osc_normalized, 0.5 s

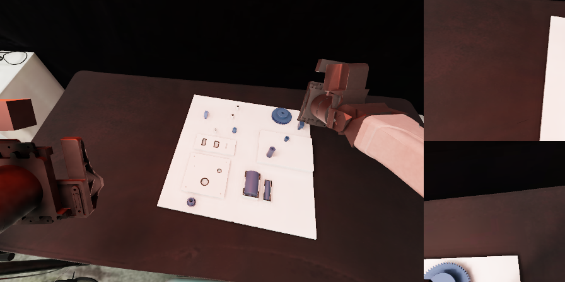R 600 -237 65, 76 -17 -62, -23 -97 -1, 30. L 335 252 213, 74 2 -67, 2 -100 0, 73. Camera 225 38 528, 53 0 -85, 1 -100 1

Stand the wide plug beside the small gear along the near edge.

[-0.007, 0.016, -0.082, 0.000, 0.011, -0.014, 0.18, 0.000, 0.000, 0.000, 0.000, 0.000, 0.000, -0.98]
